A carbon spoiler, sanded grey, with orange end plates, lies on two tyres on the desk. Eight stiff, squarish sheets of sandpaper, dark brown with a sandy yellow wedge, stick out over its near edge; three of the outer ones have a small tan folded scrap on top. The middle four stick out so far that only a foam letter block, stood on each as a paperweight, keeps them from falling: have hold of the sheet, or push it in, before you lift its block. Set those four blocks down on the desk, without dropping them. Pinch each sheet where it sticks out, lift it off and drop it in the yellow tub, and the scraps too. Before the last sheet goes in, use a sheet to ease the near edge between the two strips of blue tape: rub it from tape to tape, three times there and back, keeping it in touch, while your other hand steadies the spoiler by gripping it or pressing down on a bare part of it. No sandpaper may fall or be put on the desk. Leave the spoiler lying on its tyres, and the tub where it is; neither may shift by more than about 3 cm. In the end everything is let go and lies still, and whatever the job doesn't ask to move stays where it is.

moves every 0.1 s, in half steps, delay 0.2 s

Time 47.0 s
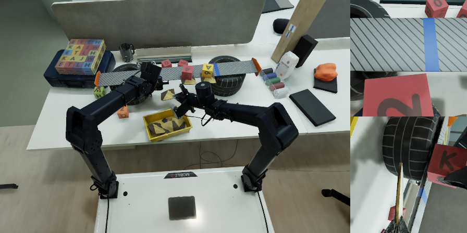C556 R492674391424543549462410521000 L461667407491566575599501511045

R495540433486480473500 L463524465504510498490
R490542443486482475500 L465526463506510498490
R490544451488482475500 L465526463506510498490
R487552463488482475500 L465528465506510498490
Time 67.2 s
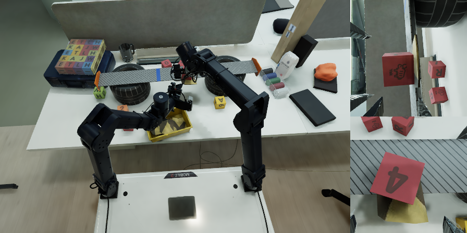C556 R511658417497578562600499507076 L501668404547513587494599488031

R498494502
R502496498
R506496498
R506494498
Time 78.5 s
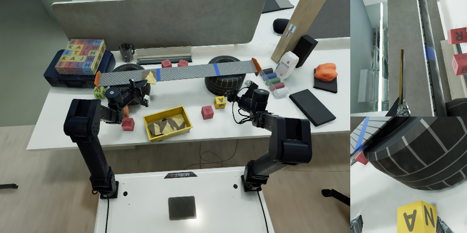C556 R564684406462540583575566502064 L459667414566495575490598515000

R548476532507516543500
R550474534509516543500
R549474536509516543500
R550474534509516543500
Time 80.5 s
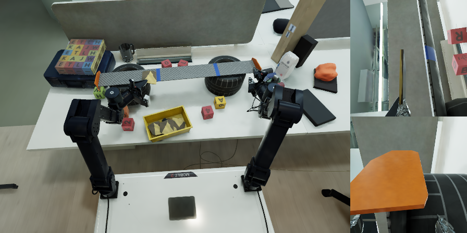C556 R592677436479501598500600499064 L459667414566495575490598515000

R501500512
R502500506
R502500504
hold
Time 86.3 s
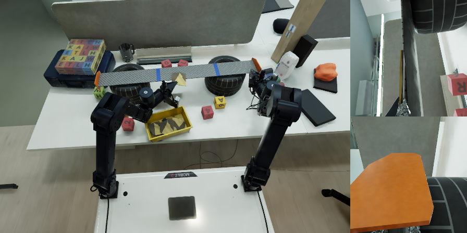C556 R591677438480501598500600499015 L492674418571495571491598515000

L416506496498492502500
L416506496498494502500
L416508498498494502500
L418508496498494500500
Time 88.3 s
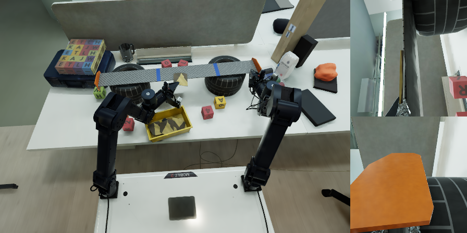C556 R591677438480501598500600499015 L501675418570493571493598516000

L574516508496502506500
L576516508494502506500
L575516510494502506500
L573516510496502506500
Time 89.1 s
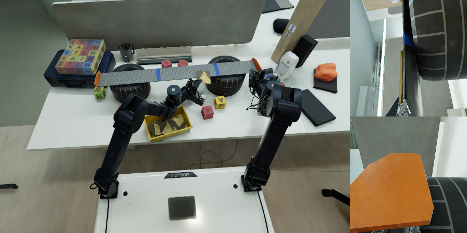C556 R591677438480501598500600499015 L530675422573494568493598516000

L536512505496500506500
L535510509496500506500
L536510507496500504500
L530510504
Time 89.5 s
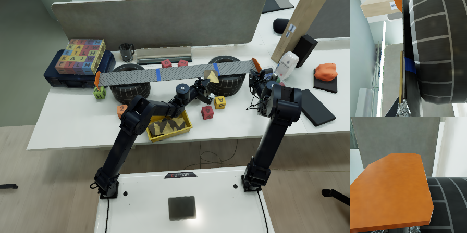C556 R591677438480501598500600499015 L538674423574495567493599515000

L524508504
L520508504496502504500
L516506503
L516506503
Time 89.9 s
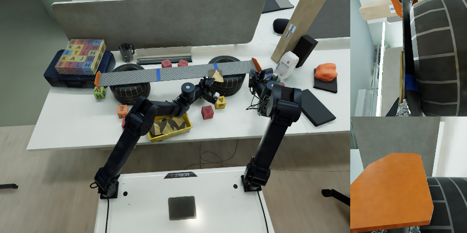C556 R591677438480501598500600499015 L543674424574495567492599515000

L518506503
L518506503
L510506501
L504506500
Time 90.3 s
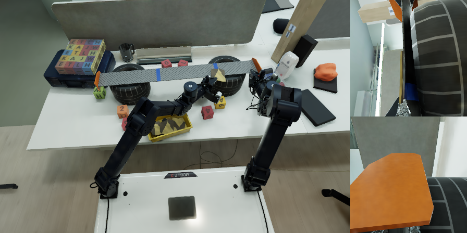C556 R591677438480501598500600499015 L546674425574496567492599514000

L502506500
L502506500
L502506500
L502506500
L502506500
L500506500
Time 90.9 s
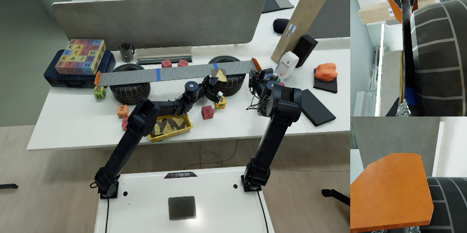C556 R591677438480501598500600499015 L546674425574497567492599514000

L500506500
L500506500
L500506500
L500504500
L500504500
L470500498
L440498497500498502500
L422494500
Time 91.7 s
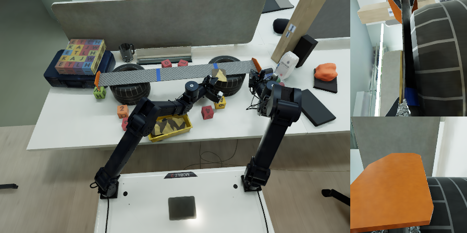C556 R591677438480501598500600499015 L546674424574497567492599514000

L411492505502492500500
L407492505502490500500
L409492505502490498500
L409494505504492498500
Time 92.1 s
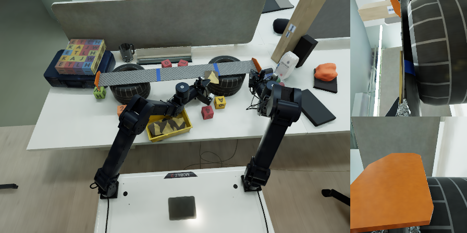C556 R591677438480501598500600499015 L533675421575498566491599513000

L408496503504492498500
L410496503502492498500
L410496503502490498500
L410498503502490500500
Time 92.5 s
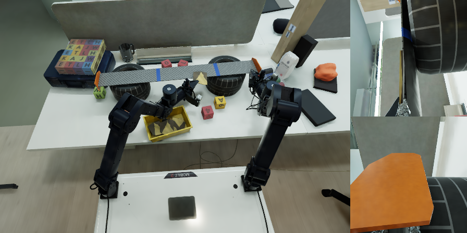C556 R591677438480501598500600499015 L518675420574497567491599514000

L410498501502490500500
L408498501502492500500
L408500501502492500500
L410500501500492498500
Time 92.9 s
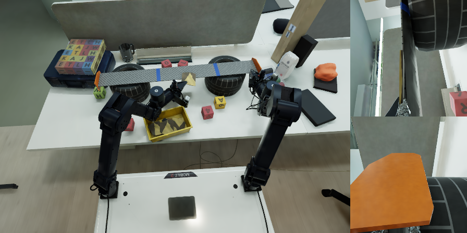C556 R591677438480501598500600499015 L506674419572497569491599514000

L410500501500490498500
L408502499500490500500
L410502499500490500500
L408502499500490500500
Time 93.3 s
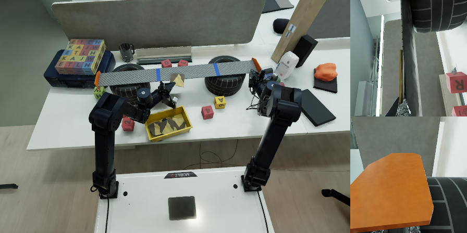C556 R591677438480501598500600499015 L491675417571496570491599515000

L408502499500490500500
L408502499500490500500
L408504499500490500500
L408506497500490500500
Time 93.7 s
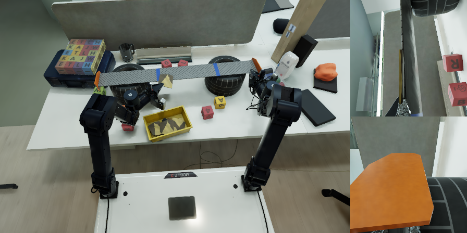C556 R591677438480501598500600499015 L476674416570495572491598515000

L408508497500490500500
L466510501498492500500
L526512504498494500500
L560514505
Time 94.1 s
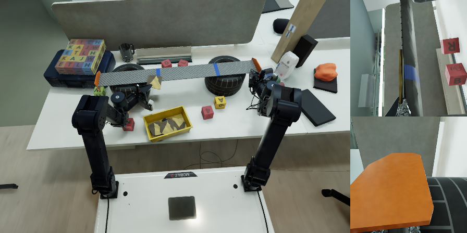C556 R591677438480501598500600499015 L463675414568494573491598516000

L576514502496500502500
L580514502496506502500
L580514504496506502500
L578514504496506504500
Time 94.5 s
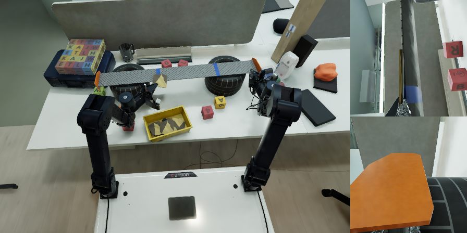C556 R591677438480501598500600499015 L475674416566493575492598516000

L580514504496506504500
L578514504496504504500
L578514504496504504500
L578514504496504504500
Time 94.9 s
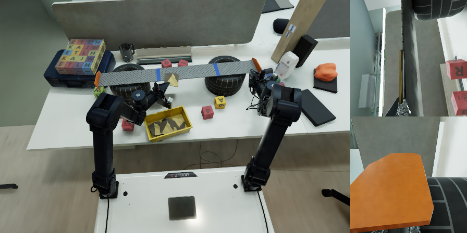C556 R591677438480501598500600499015 L488675418568493573492598516000

L576514506496504504500
L576514506496504504500
L578514504496504504500
L578514504496504504500
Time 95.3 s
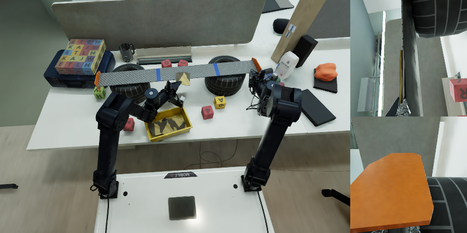C556 R591677438480501598500600499015 L504675420569494572492598516000

L578514504496506504500
L578514506496506504500
L576514506496504504500
L576514504496504504500
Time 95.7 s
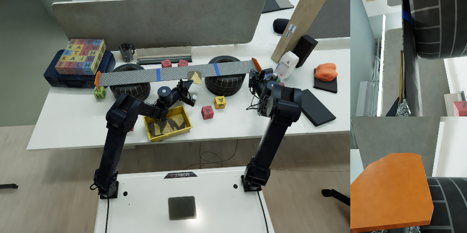C556 R591677438480501598500600499015 L519675421571494570493599515000

L578514504498504506500
L576512504498504506500
L576510504498504504500
L576508506496504504500
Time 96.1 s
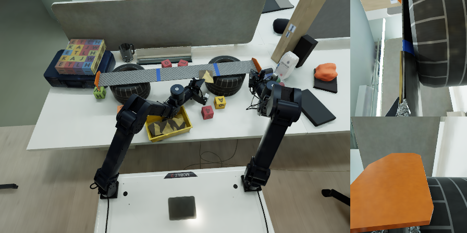C556 R591677438480501598500600499015 L531675423572495569493599515000

L576506506498504504500
L516502503
L458496501498500504500
L426492500500498502500
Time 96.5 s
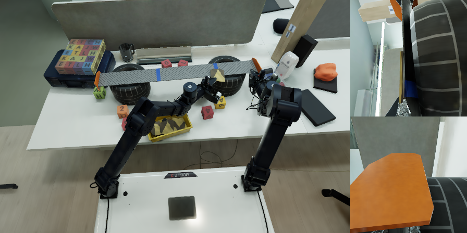C556 R591677438480501598500600499015 L545675424574496567492599514000

L441490510
L437490509502492500500
L423494504502492500500
L409494505502492500500
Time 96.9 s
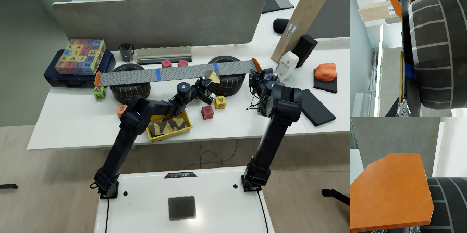C556 R591677438480501598500600499015 L536674421575498566491599513000

L409494507504492498500
L409494505504490498500
L410496503502490498500
L408496503502490500500
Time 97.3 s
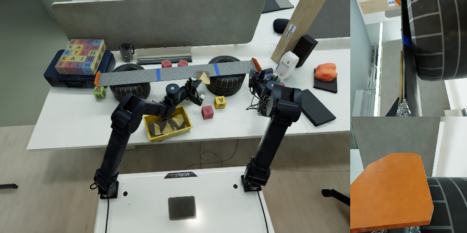C556 R591677438480501598500600499015 L522675420574497567491599514000

L408498501502492500500
L410498501502492498500
L410498501502492498500
L408500501502490500500
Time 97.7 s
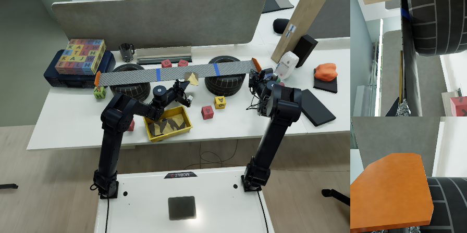C556 R591677438480501598500600499015 L507674419573497569491599514000

L410500501500490500500
L410500501500490500500
L408500499500492500500
L408500499502492500500
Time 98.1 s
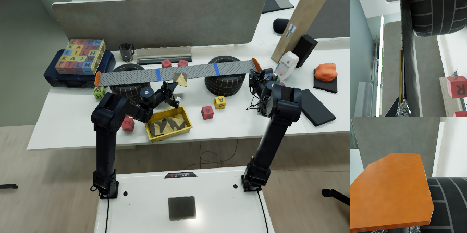C556 R591677438480501598500600499015 L493675417571496570491599514000

L408502499502490500500
L410502499500490500500
L410502499500490500500
L408504499500490500500
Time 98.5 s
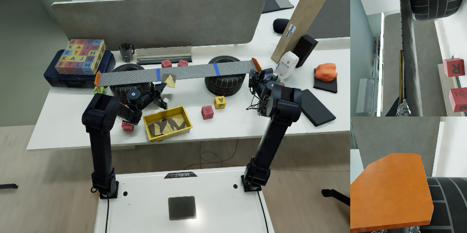C556 R591677438480501598500600499015 L478674416570496571491598515000

L408506497500490500500
L412508497498490500500
L436508501498490500500
L450500502498492500500
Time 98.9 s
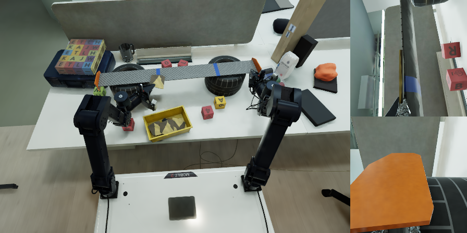C556 R591677438480501598500600499015 L464675414569495572491598516000

L452494502498490500500
L458494503498490500500
L472486498498492500500
L479474492
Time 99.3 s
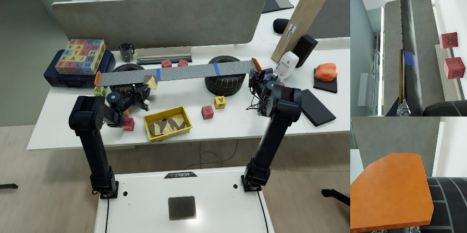C556 R591677438480501598500600499015 L458674414568495574490598515000

L491468485
L508460481506498498500
L509468487508500499500
L502476496508500499500
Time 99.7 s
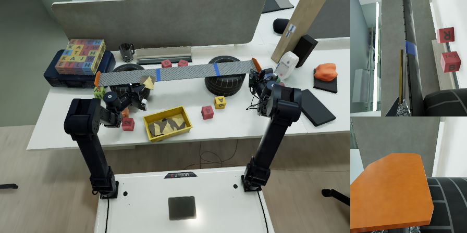C556 R591677438480501598500600499015 L456672412566498575490599511000

L496482500506498500500
L496482500506498500500
L494482500508498501500
L496480500508498501500
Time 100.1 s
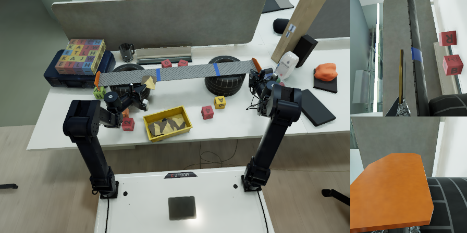C556 R591677438480501598500600499015 L458671411566498575490599511000

L498482500508498501500
L498488500
L498496500
hold
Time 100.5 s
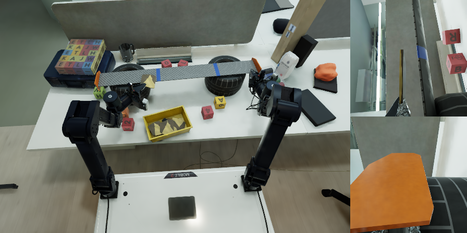C556 R591677438480501598500600499015 L457669411566496575490599514000

hold
hold
R500500500500500500526 L508500479492498503500
R500500500500500500526 L517502457481496509500
R500498494500498500520 L526508448475496512500
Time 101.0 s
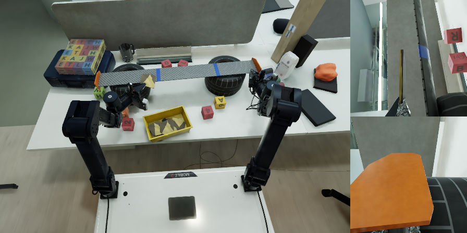C556 R591677438480501598500600499020 L457669409565497576489599513000

R499482488506498498500 L528520446471494514500
R502480474506498498500 L528528448469492514500
R505480462506498498500 L528530448469492514500
R508474452508496497500 L528532448467492514500
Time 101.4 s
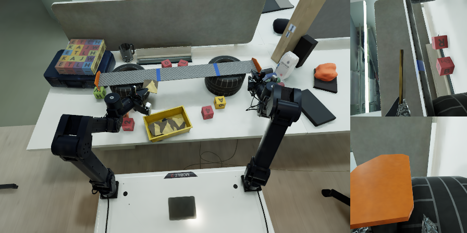C556 R592680436481504598498600495040 L463668399562512578482598499000

R506468446508496497500 L530534446467492514500
R506452444508496497500 L530536446467492514500
R504436446510494497500 L532538446467492514500
R504434446510494497500 L532538448467492514500
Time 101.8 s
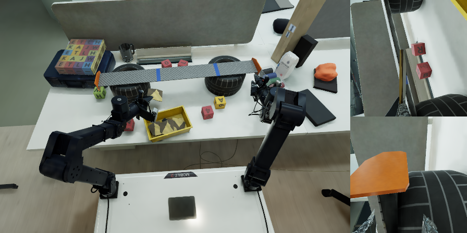C556 R595678427482505598498600494040 L469672389556531577474595481000

R504438446506496496500 L532536448467492514500
R499454466506496496500 L532538452469490512500
R495474488506496496500 L530540454469490512500
R492488497504494498500 L518528471479494508500
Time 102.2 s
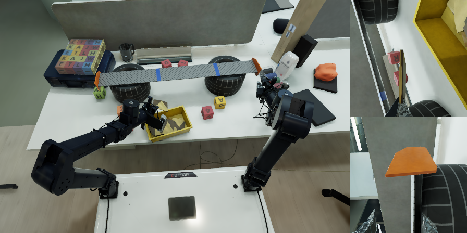C556 R597670419482503598498600497040 L475677380551547572468588465000

R492486497506496496500 L516528479481494507500
R494484498506496496500 L517530481481494507500
R494484500506496496500 L520532479479494506500
R496484500506496496500 L511522487486496505500
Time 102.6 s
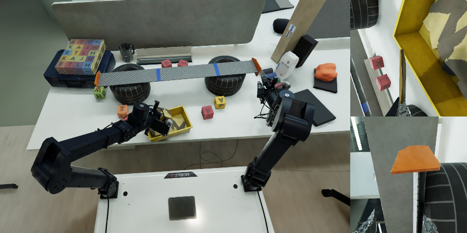C556 R596669418481503598498600496040 L480683374545560567464580452000

R498486500504498496500 L509520493488496505500
R500490500 L508518495490496503500
R500494500 L508520495490498503500
L508518495490498503500
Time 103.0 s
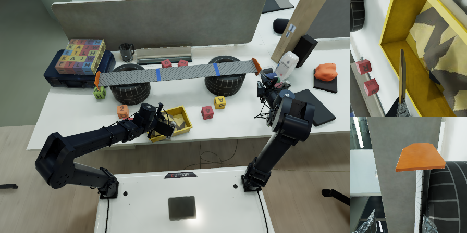C556 R596667418480501598499600498040 L482686373541566563463575446000

L508518495490498503500
L509518493490498503500
L506518494492498503500
L504510496494498502500
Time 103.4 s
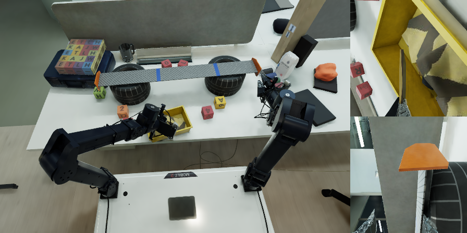C556 R596667418480501598499600499040 L483689372539569560462572442000

L502506498
L502502498
L502504498
L502504498
